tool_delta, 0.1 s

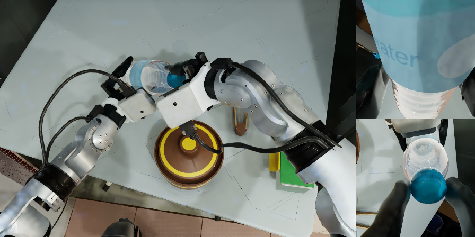R 0 465 301, -56 66 50, -43 -74 51, 32. L -79 560 373, 43 12 89, 56 74 -38, 62. Camera 681, 0 90 44, 100 0 0

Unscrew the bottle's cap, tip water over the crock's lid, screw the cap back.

R501500494501501498468 L500500500500500500459
